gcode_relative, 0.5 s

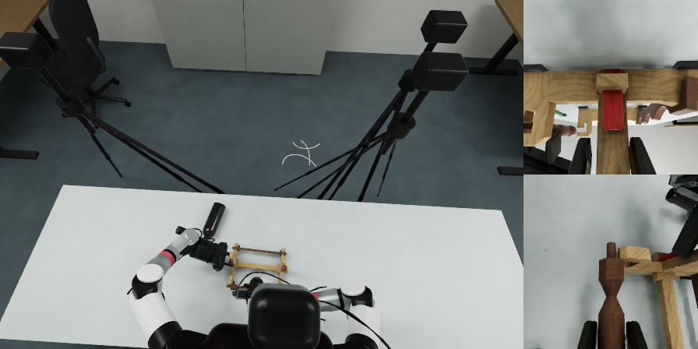R 244 93 73, 29 68 -67, 94 -7 34, 24. L 360 178 87, -2 -58 -82, 100 -4 0, 28. Camera 72 29 1395, 50 2 -87, 7 -100 1

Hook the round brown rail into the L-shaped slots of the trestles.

T1 G91 G1 X8.2 Y-3.3 Z0.3 A-0.1 B-0.3 C1.4 S0.0
T2 G91 G1 X0.0 Y0.0 Z0.0 A0.0 B0.0 C0.0 S0.0
